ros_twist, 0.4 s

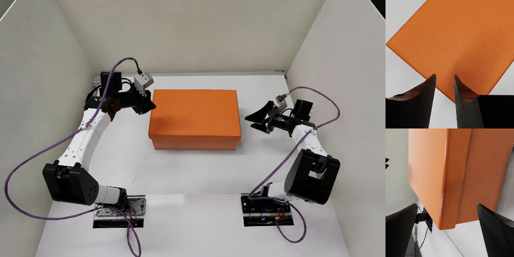R 315 -256 170, 58 74 -34, 11 -48 -87, 84. L 354 162 252, 51 -69 -51, -79 -61 2, 25. Camera -165 4 933, 51 -1 -86, -2 -100 0

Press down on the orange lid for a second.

right_twist: {linear: {x: 0.066, y: 0.000, z: -0.008}, angular: {x: -0.20, y: -0.14, z: 0.14}}
right_gripper: {position: 0.085}
left_twist: {linear: {x: 0.017, y: -0.111, z: -0.018}, angular: {x: 0.19, y: 0.17, z: -0.01}}
left_gripper: {position: 0.025}
